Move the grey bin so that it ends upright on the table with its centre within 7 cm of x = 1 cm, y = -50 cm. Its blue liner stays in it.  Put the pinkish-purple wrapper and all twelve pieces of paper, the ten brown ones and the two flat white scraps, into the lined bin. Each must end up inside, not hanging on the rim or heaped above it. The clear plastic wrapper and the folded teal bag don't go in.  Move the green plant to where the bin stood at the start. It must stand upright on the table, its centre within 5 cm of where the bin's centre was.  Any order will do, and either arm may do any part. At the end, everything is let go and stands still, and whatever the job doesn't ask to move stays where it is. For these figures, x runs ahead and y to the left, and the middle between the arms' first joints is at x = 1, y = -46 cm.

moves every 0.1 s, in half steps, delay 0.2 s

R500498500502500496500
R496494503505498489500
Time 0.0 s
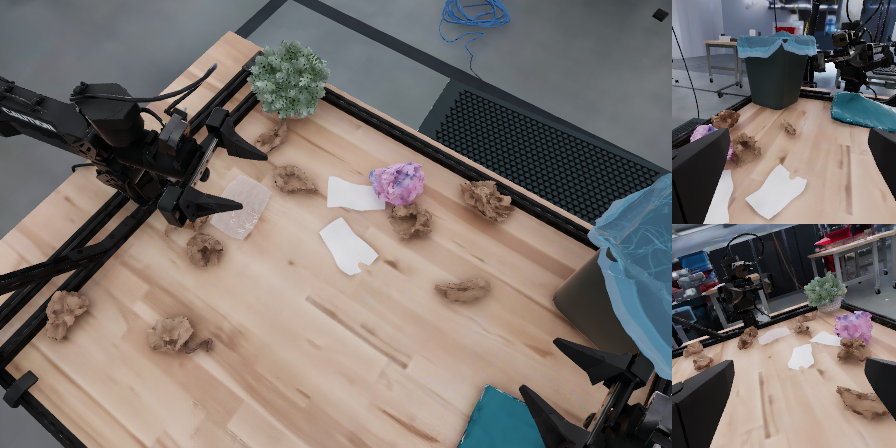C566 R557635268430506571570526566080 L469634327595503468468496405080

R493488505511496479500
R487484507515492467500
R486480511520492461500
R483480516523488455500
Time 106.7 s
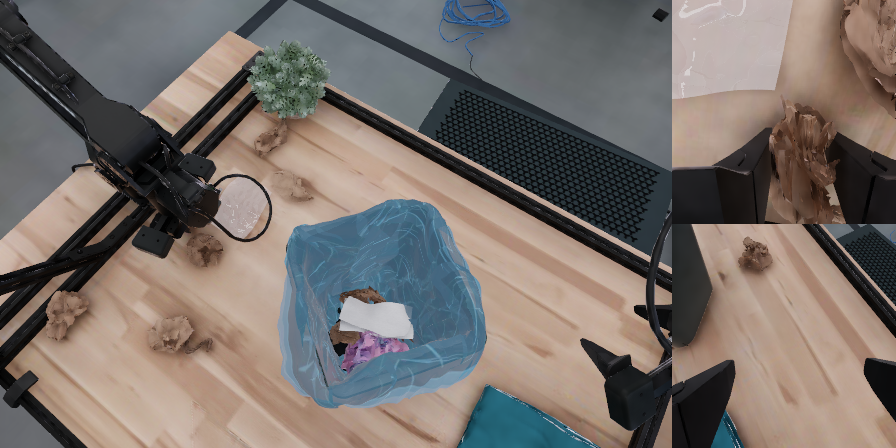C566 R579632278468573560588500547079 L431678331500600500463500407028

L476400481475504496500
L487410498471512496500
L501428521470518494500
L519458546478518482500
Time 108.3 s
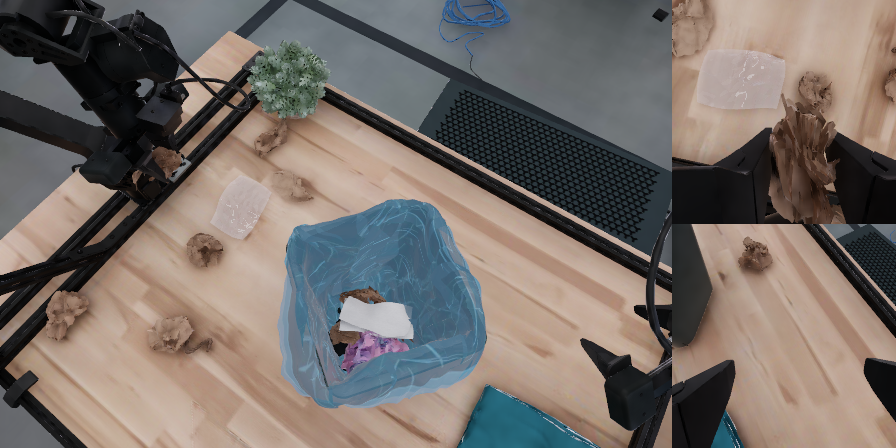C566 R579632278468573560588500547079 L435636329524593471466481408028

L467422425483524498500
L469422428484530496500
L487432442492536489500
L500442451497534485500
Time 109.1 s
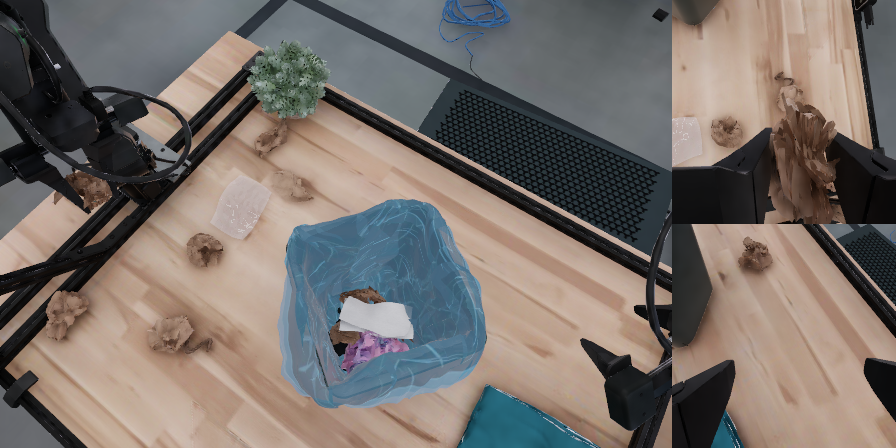C566 R579632278468573560588500547079 L431611306519586453433476429028

L563484491514514482500
L564488499512510486500
L570492504512506490500
L575490507512506490500
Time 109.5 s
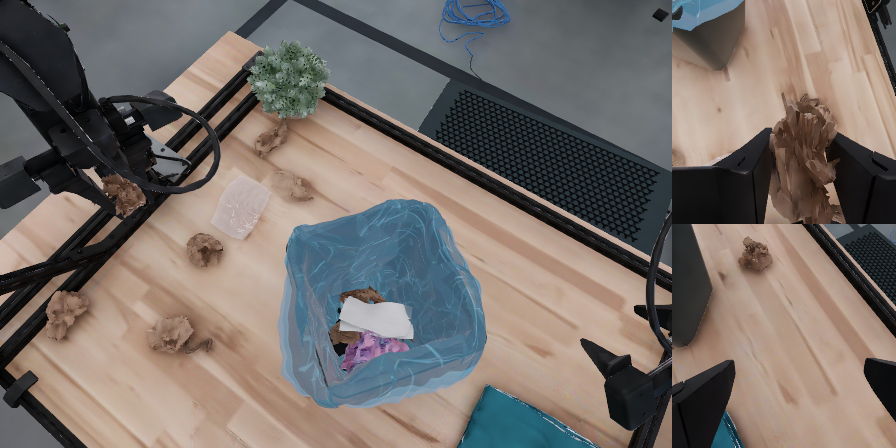C566 R579632278468573560588500547079 L444607304524588459422492437028

L546494503508504493500
L546498507506500496500
L560498510506496496500
L574498513509496496500
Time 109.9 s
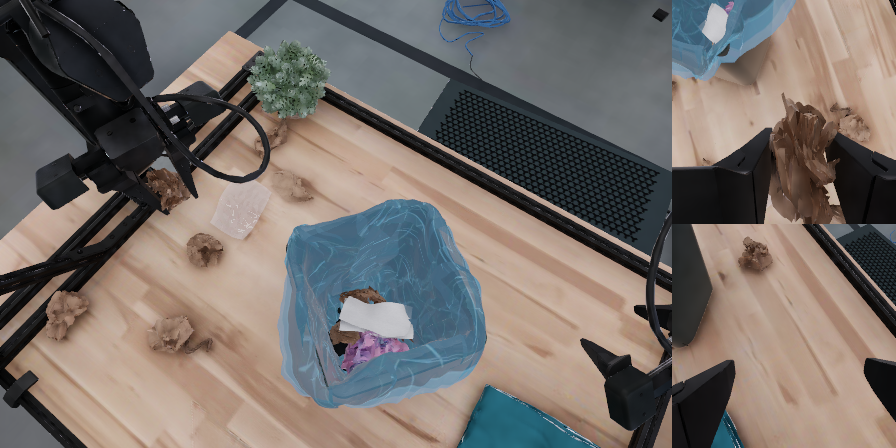C566 R579632278468573560588500547079 L457606304528589465421501439028

L546498507505500498500
L546500506503496499500
L560504506504490502500
L574506509504488502500
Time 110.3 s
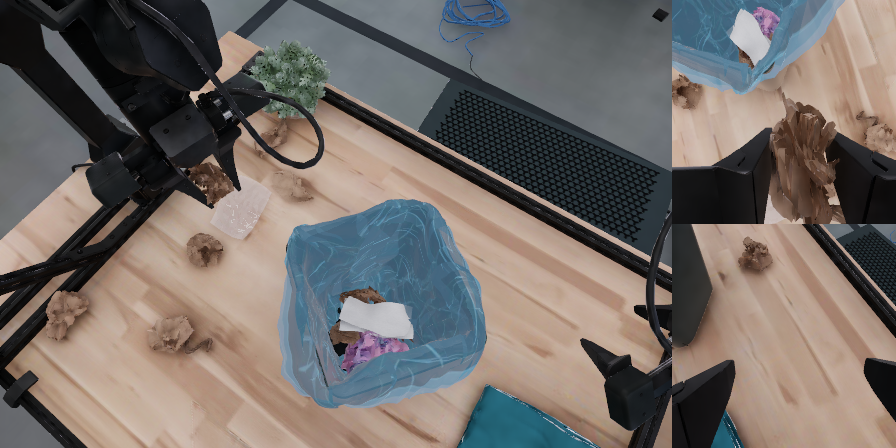C566 R579632278468573560588500547079 L467606306530590469422505438028

L546504506502492501500
L544506493499490502500
L557510484498484504500
L572514483497480505500
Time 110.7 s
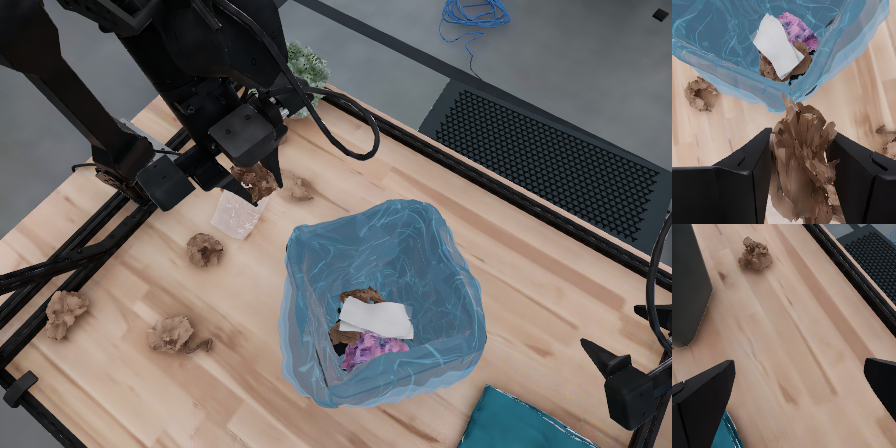C566 R579632278468573560588500547079 L479607307531591472426505433028

L543508490498488504500
L536512478496488503500
L543518464494484504500
L552524455493480505500
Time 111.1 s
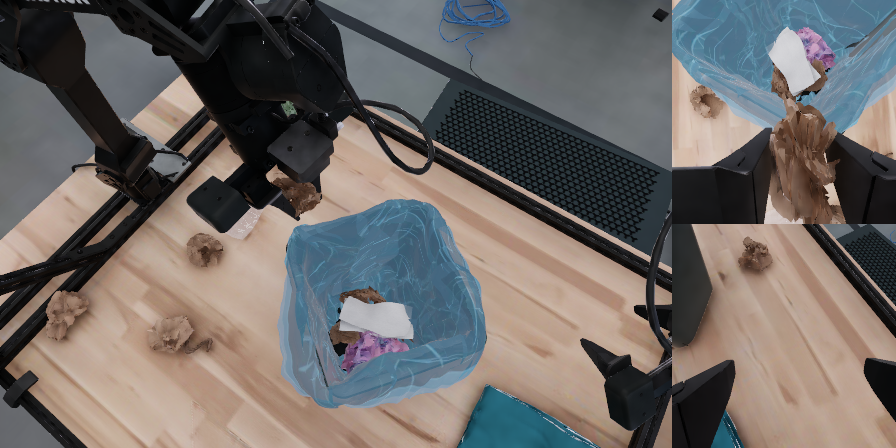C566 R579632278468573560588500547079 L489609304532591474433502426028

L531514473495488504500
L527518469496490503500
L532524455496488500500
L538532443495486502500
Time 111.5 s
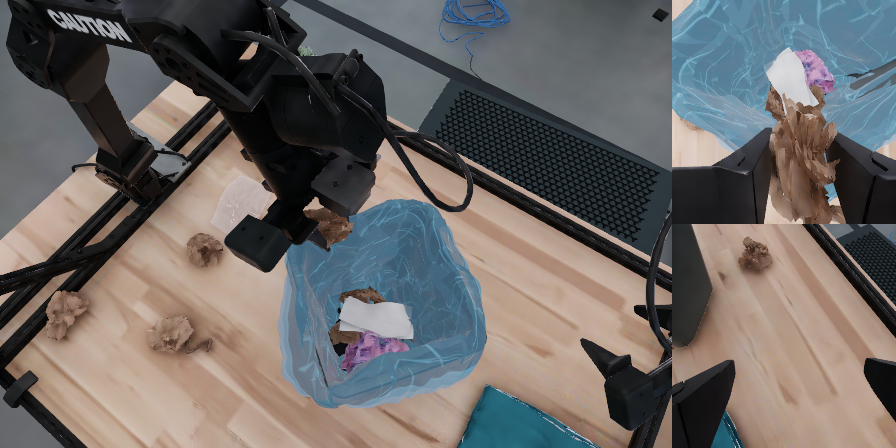C566 R579632278468573560588500547079 L498613296532591473441497419028

L523518464496492503500
L523522469498496499500
L532530460497496496500
L535538453497496496500
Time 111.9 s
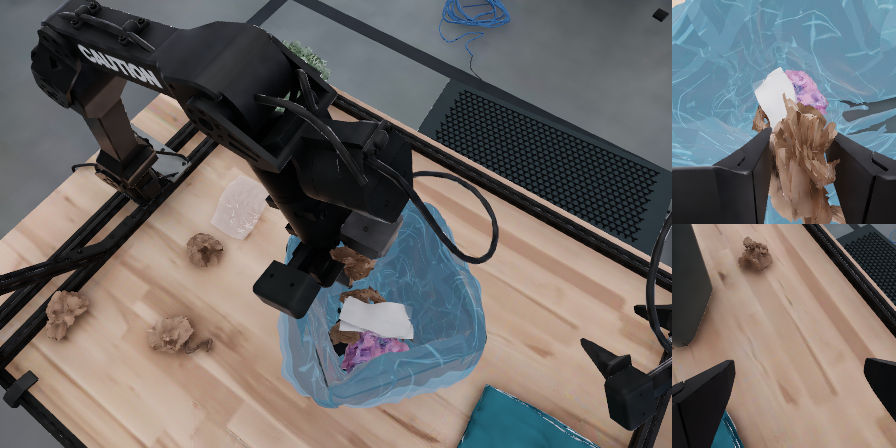C566 R579632278468573560588500547079 L503618287533591473447494416028

L524526470
L524520488502500496500
L526522493503502495500
L525526495505502496500
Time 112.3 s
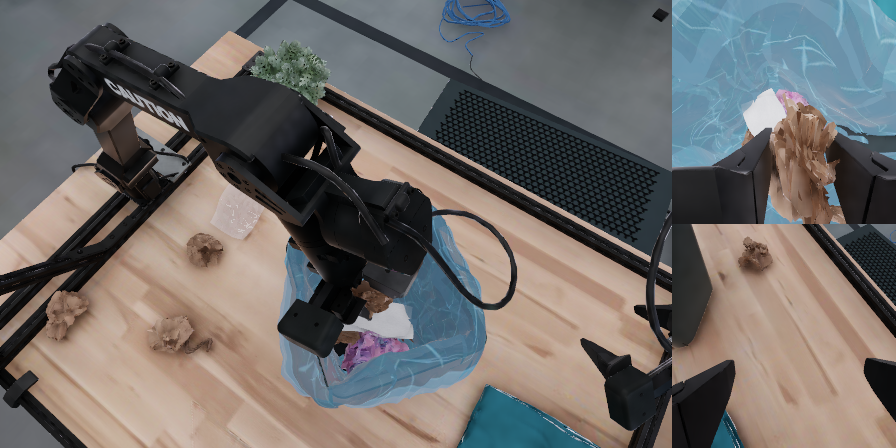C566 R579632278468573560588500547079 L508624280535590473448495415028

L521520495504502497500
L517514497502502496500
L513512497
L510510498
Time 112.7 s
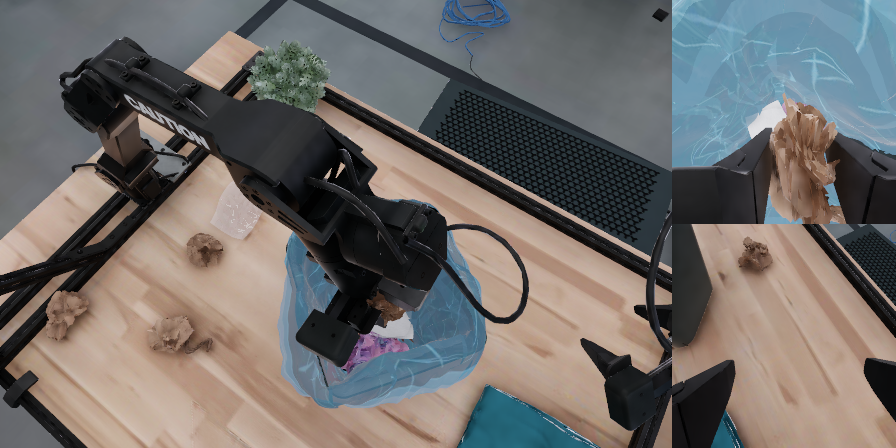C566 R579632278468573560588500547079 L513628279537589474447498415028

L508508497501502498500
L509508500
L507508499
L509508500503500499500
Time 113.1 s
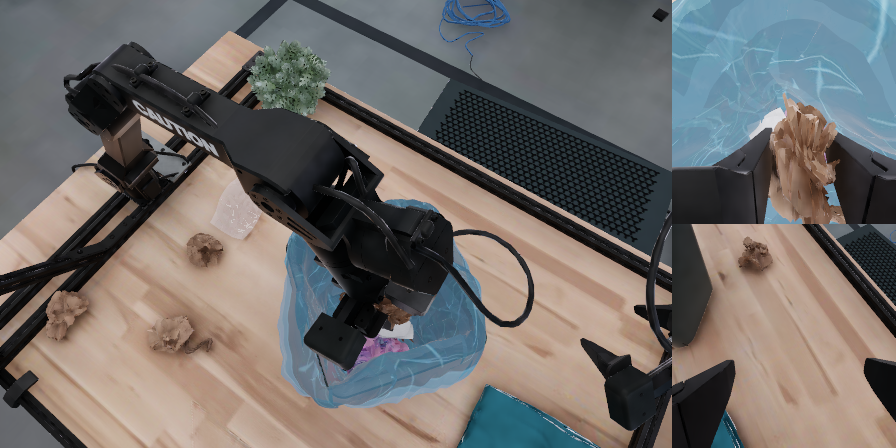C566 R579632278468573560588500547079 L515630279538589474446499416028

L507506499
L503502499
hold
hold
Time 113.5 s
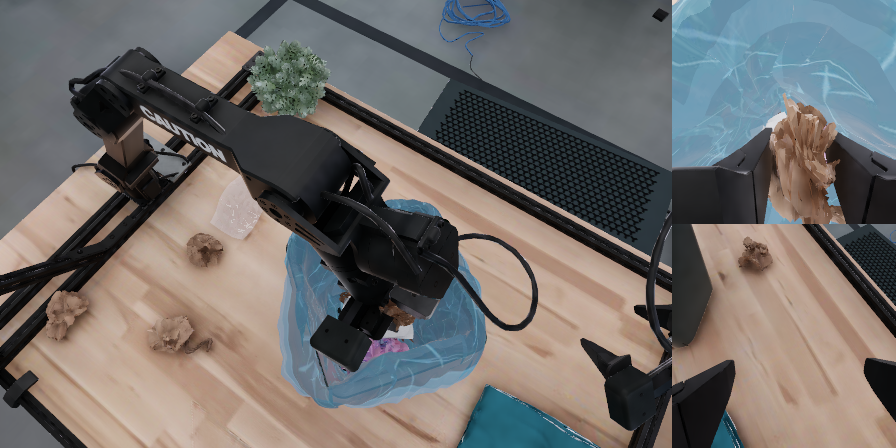C566 R579632278468573560588500547079 L516631279539589475445500416028

hold
L500498500500500500540
L500496500500500500540
L489470512500500500540
L477444524502500501521
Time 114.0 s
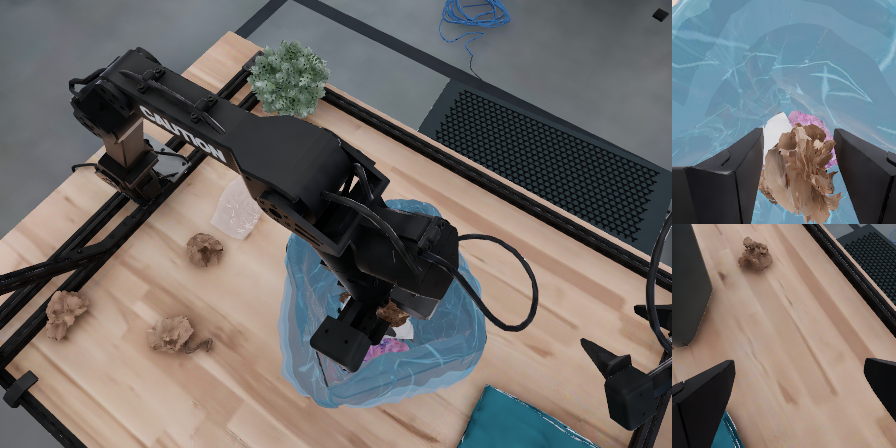C566 R579632278468573560588500547079 L516631278539589475445500416059

L461430545504506500509
L454432564506512501500
L458454569507516504500
L465472565506516505500
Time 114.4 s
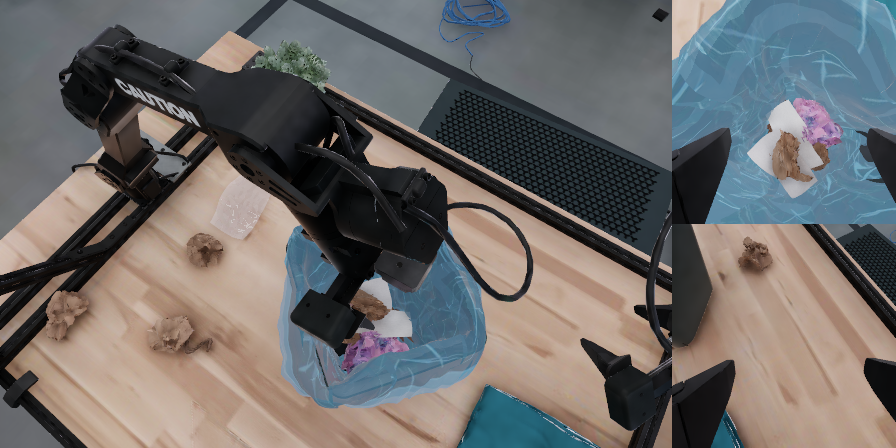C566 R579632278468573560588500547079 L510619287538589476442502418079

L469484561505516507500
L468490562505516507500
L466494566504516505500
L469498565504516505500
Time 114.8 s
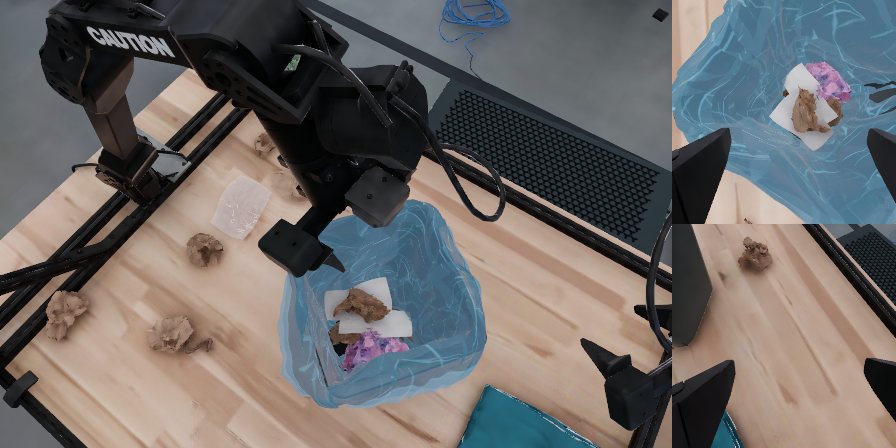C566 R579632278468573560588500547079 L503614300531592475433502425079

L468506562504516505500
L467514564507514504500
L467518564507512504500
L470528559507512504500
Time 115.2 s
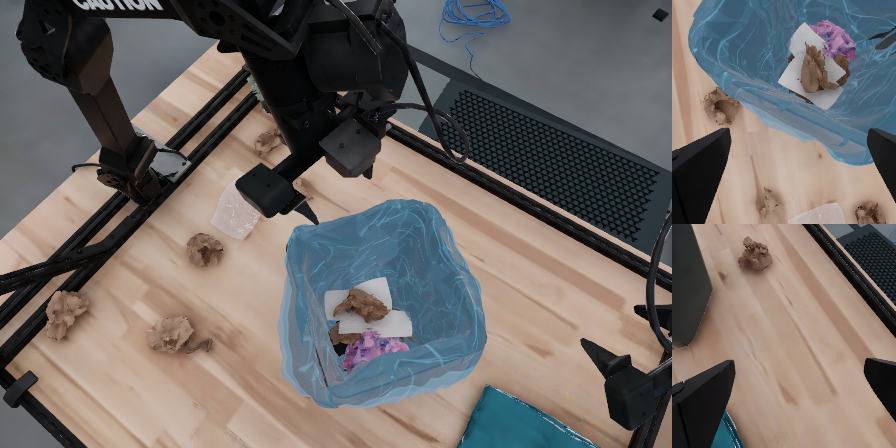C566 R579632278468573560588500547079 L498614311526593475427502432079

L472536555507512504500
L473542553509510505500
L473546549510510507500
L475552545512508508500
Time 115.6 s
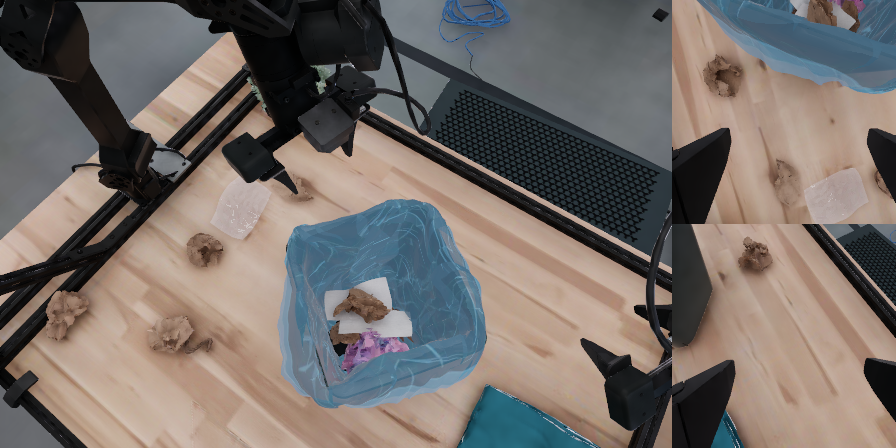C566 R579632278468573560588500547079 L491621325521595478421504439079

L476556544512508508500
L479558541512508508500
L480560539511508510500
L480560539512510511500
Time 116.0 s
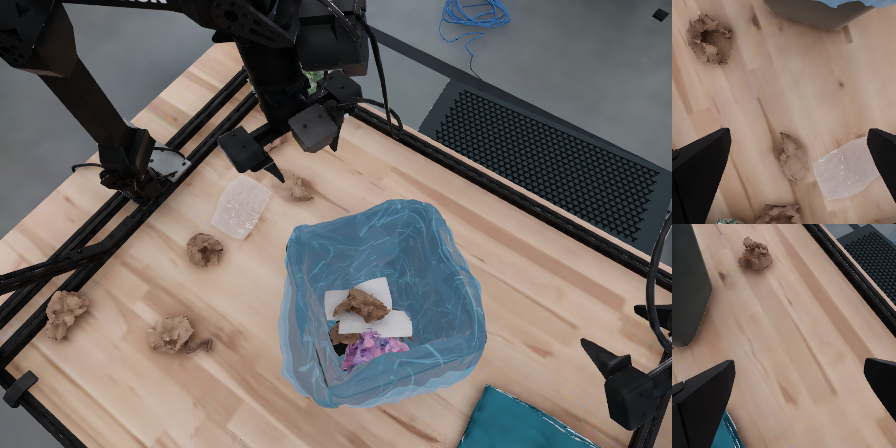C566 R579632278468573560588500547079 L486632334514598484417503444079

L483560538512510511500
L485562537513510509500
L487558534512508508500
L491538522506504505500
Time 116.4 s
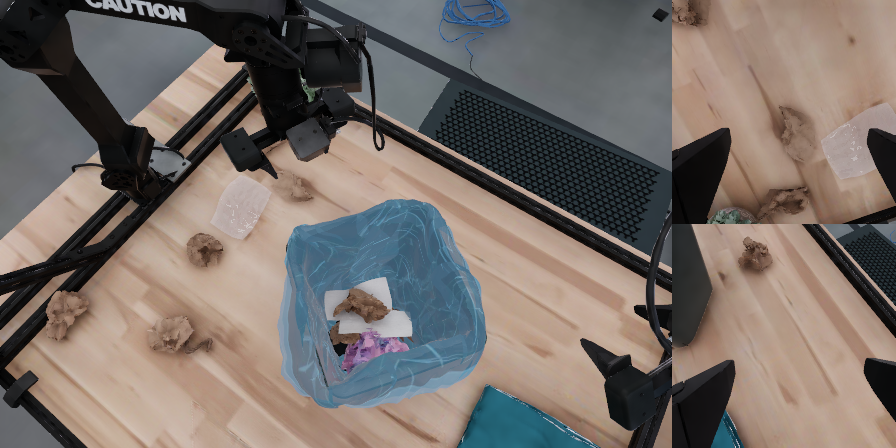C566 R579632278468573560588500547079 L482642340507599491414502450079

L494530517504504505500
L496530516505504503500
L495530515507504504500
L495526515504504505500
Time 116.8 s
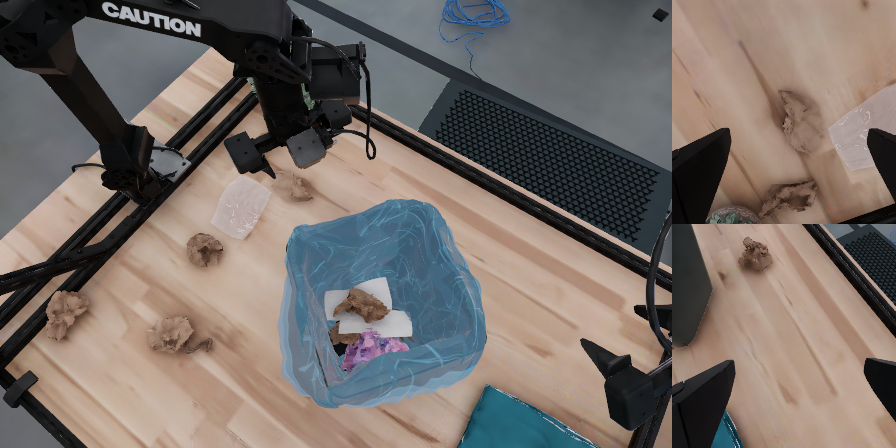C566 R579632278468573560588500547079 L480650345503600495412501453079

L496520512503502504500
L497516510504502502500
L497512505
L497510505
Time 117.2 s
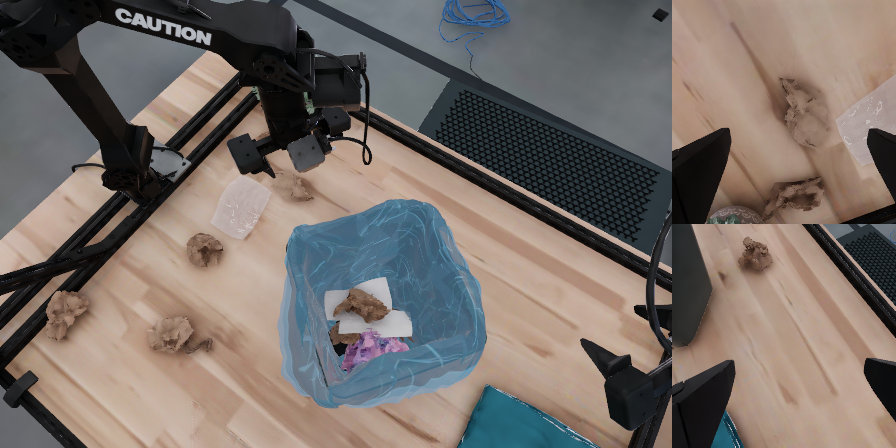C566 R579632278468573560588500547079 L480655348501600498411500455079

L497510505502502501500
L497510505
L497510505503502504500
L498508504
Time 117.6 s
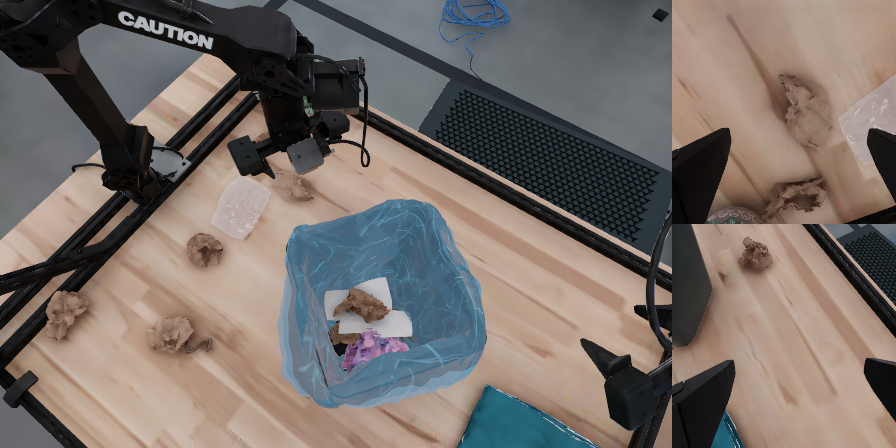C566 R579632278468573560588500547079 L479657349501600500410500456079

L498506504
L499502502
hold
hold
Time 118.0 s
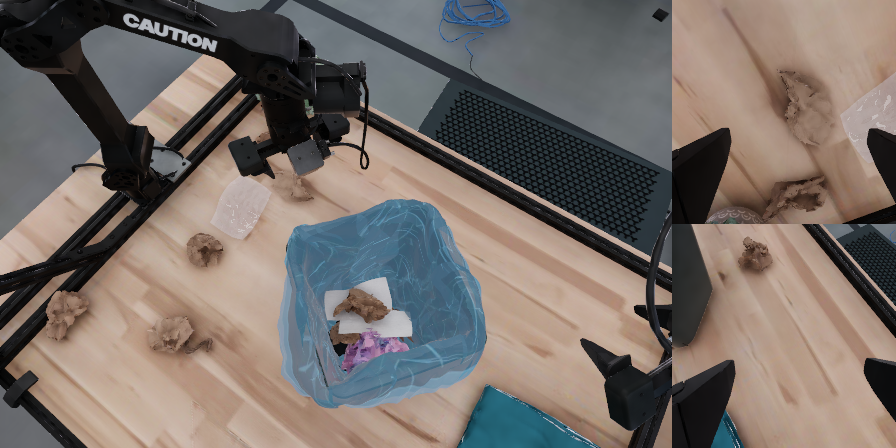C566 R579632278468573560588500547079 L479658349499600501410500456079

hold
L495506502500486500483
L488514505500472500483
L486518506500464500489
L486518506500466500500
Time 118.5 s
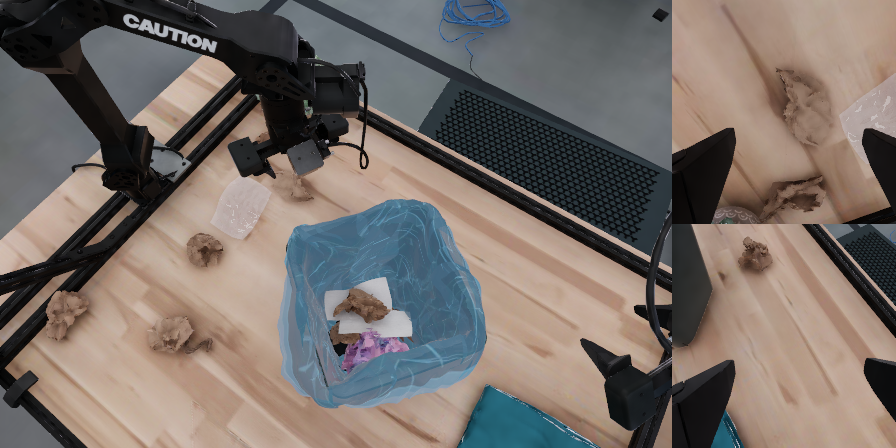C566 R579632278468573560588500547079 L478659350499600501414500449064

L483522507500466500500
L483524507498466499500
L488538505498470499500
L491548504500474500500
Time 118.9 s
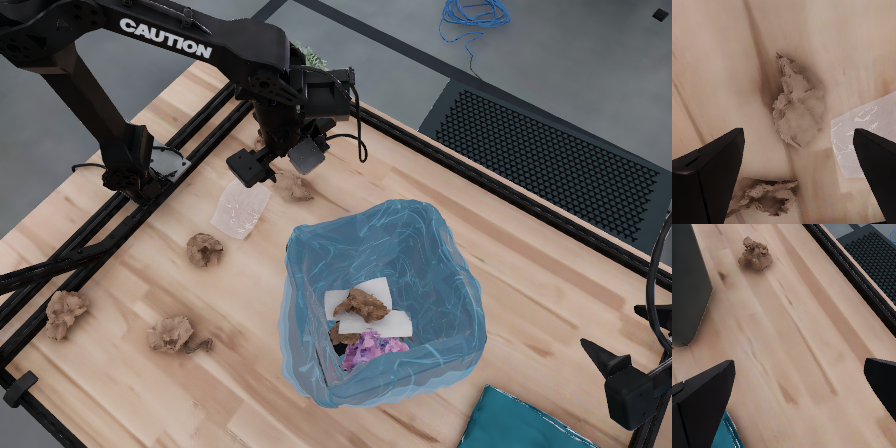C566 R579632278468573560588500547079 L475664351499600501429500430063

L494536504500484500500
L497530501500494500500
L500530500
L500532500
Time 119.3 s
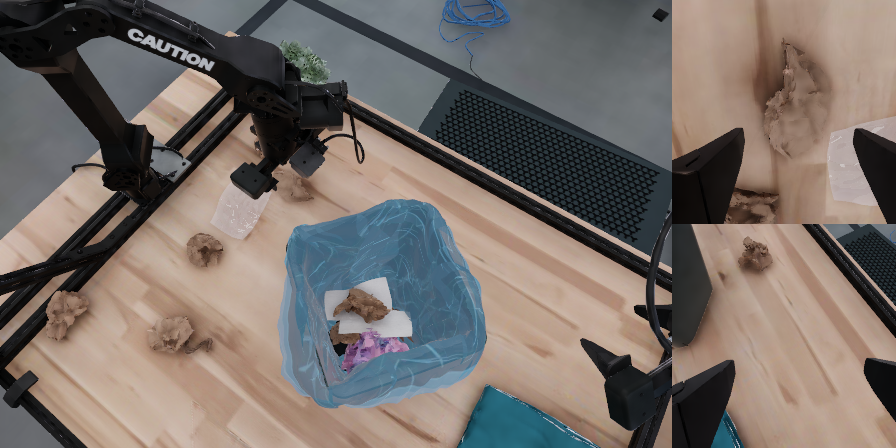C566 R579632278468573560588500547079 L473671351500600501438500422063

L499526502
L500520500
L500516500
L500514500
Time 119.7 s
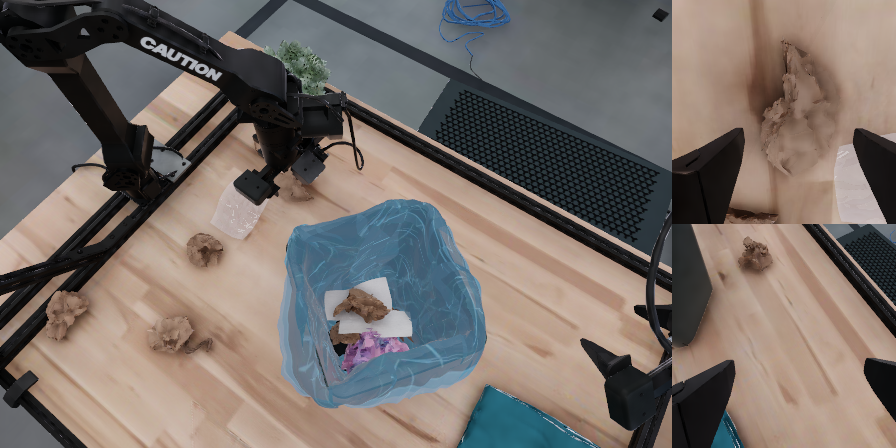C566 R579632278468573560588500547079 L473676351500600501437500422063

L499512502
L500510500
L500510500
L500512500
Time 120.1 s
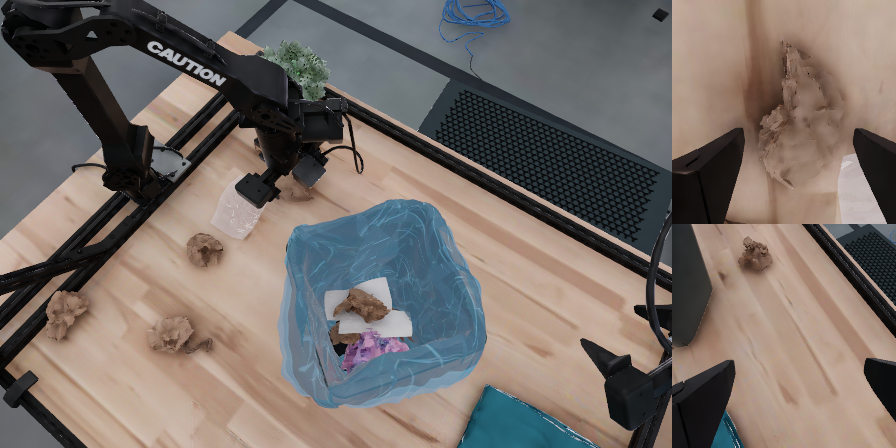C566 R579632278468573560588500547079 L473678351500600501437500422063

L497510501
hold
L498504499
hold
